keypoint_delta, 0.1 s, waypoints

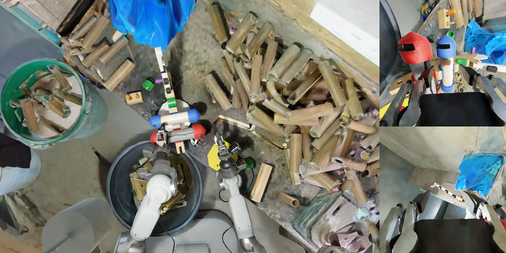R 106 1078 75, -34 -51 79, -10 85 51, 79. L -106 1129 76, 2 66 75, -13 -74 66, 61. Camera 1321, 0 100 8, 100 0 0

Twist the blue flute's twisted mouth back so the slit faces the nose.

R500500500500504502500496498 L500504506499497503501503497
